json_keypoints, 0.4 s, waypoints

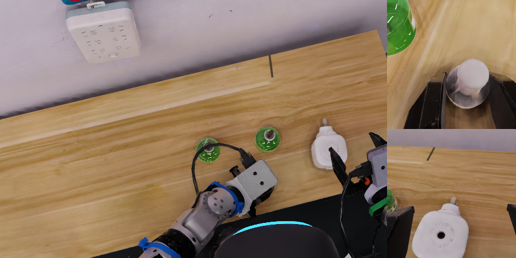R 261 -219 113, 87 28 -41, 30 -95 0, 71. L 223 -75 10, 38 -66 -65, -86 -51 1, 28. Camera 70 68 1067, 24 -1 -97, -6 -100 0
{"right": {"points": [156.4, -252.4, 161.4, 247.1, -175.8, 112.5, 274.7, -262.7, 112.5]}, "left": {"points": [177.9, 3.9, 88.3, 202.3, -87.3, 10.5, 243.9, -62.8, 9.8]}}

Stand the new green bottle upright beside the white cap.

{"right": {"points": [155.6, -253.5, 160.9, 245.9, -176.2, 112.1, 274.2, -263.5, 112.5]}, "left": {"points": [175.1, 0.1, 88.6, 206.5, -86.9, 10.7, 232.5, -71.7, 10.0]}}
